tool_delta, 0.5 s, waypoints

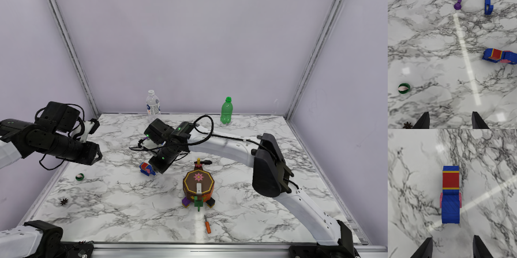R -133 572 460, -43 87 25, 50 0 87, 37. L -332 471 420, 11 85 52, 98 0 -21, 46. Camera 659, 1 64 77, 100 -1 0

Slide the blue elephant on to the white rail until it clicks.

R504500525499501501501 L500500500500500500501
